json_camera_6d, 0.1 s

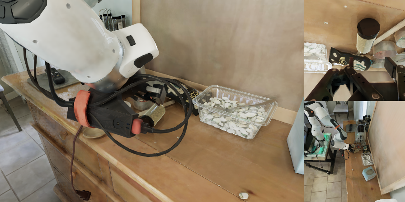R -12 -5 492, 34 30 89, -89 -20 41, 60. Camera 328, -2 -87 -49
{"arm": {"position": [-0.012, -0.005, 0.492], "rotation": [-0.304, 0.931, -0.200, -0.890, -0.202, 0.409], "gripper": 0.060}}

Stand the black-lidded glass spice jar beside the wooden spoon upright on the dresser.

{"arm": {"position": [-0.011, -0.003, 0.495], "rotation": [-0.302, 0.932, -0.199, -0.891, -0.201, 0.407], "gripper": 0.060}}
